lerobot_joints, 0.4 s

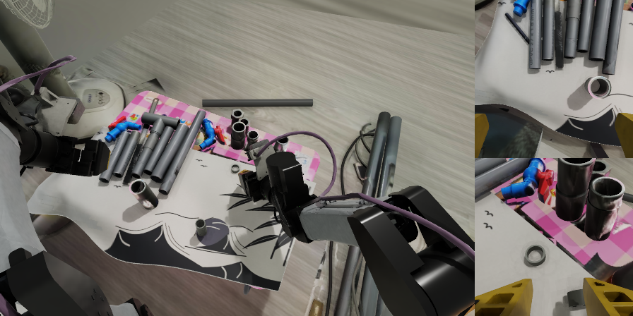R joints 33 107 44 31 -1 0, 390 41 53, 71 47 -53, 55 -83 -1, 37. L joints 40 83 83 -68 17 37, 276 378 224, 46 1 -89, -2 -100 -1, 94. Camera -11 32 701, 56 7 -83, 12 -99 0
{"right_j1.pos": 32.6, "right_j2.pos": 106.6, "right_j3.pos": 43.8, "right_j4.pos": 31.0, "right_j5.pos": -1.2, "right_j6.pos": -0.4, "right_grip.pos": 39, "left_j1.pos": 39.7, "left_j2.pos": 82.8, "left_j3.pos": 82.6, "left_j4.pos": -67.7, "left_j5.pos": 16.9, "left_j6.pos": 37.5, "left_grip.pos": 100}

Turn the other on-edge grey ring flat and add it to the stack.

{"right_j1.pos": 32.0, "right_j2.pos": 108.1, "right_j3.pos": 42.3, "right_j4.pos": 37.5, "right_j5.pos": 1.6, "right_j6.pos": 1.2, "right_grip.pos": 40, "left_j1.pos": 39.7, "left_j2.pos": 82.8, "left_j3.pos": 82.6, "left_j4.pos": -67.7, "left_j5.pos": 16.9, "left_j6.pos": 37.5, "left_grip.pos": 100}
